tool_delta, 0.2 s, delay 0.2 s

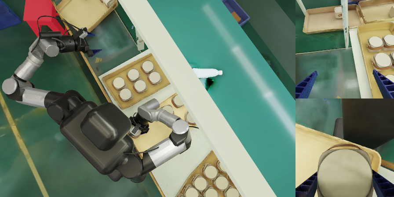R -83 1316 19, -32 81 -49, -83 0 55, 84. L -302 1066 533, 74 57 37, 43 2 -90, 103. Camera 1404, 0 98 18, 100 0 0

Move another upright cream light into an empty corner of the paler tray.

R497500505500500500459
